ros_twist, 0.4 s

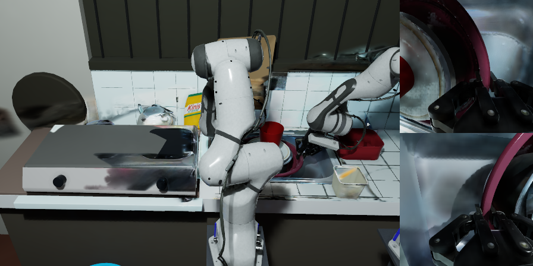R 521 -27 95, 6 32 -95, 0 95 32, 19. L 514 283 97, 2 -30 -95, -3 95 -30, 20. Camera -837 401 1057, 85 3 -53, 3 -100 0

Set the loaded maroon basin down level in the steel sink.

right_twist: {linear: {x: 0.000, y: -0.001, z: -0.001}, angular: {x: 0.00, y: 0.00, z: 0.00}}
right_gripper: {position: 0.000}
left_twist: {linear: {x: 0.001, y: 0.001, z: 0.001}, angular: {x: -0.01, y: 0.00, z: 0.01}}
left_gripper: {position: 0.000}
